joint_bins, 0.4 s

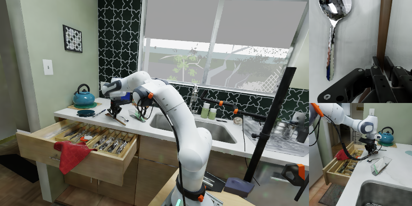R joints 7 41 -21 -72 17 115 -13, 749 -93 27, 5 0 -100, 6 100 1, 15. Camera -120 500 484, 58 -77 -27, -77 -62 11

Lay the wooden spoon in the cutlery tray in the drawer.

147 99 128 90 118 141 137 0
